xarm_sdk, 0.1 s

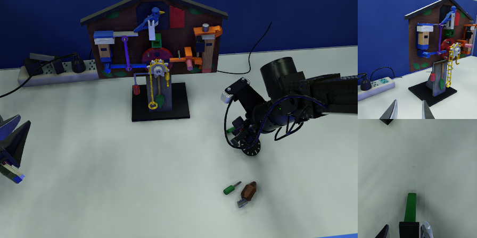R 438 -165 46, 44 34 -83, 62 -79 0, 27. L 366 269 188, 79 -60 14, -61 -79 0, 22. Camera -43 22 618, 68 -6 -73, -9 -100 0
right.set_servo_cartesian([437.6, -164.5, 46.1, 179.8, -33.7, 38.1])
right.set_gripper_position(259)
left.set_servo_cartesian([366.3, 269.0, 187.8, 0.1, -82.1, 142.5])
left.set_gripper_position(213)

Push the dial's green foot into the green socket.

right.set_servo_cartesian([441.5, -164.5, 48.1, 179.1, -34.4, 37.6])
right.set_gripper_position(261)
left.set_servo_cartesian([366.3, 268.9, 187.9, -0.2, -82.2, 142.7])
left.set_gripper_position(202)
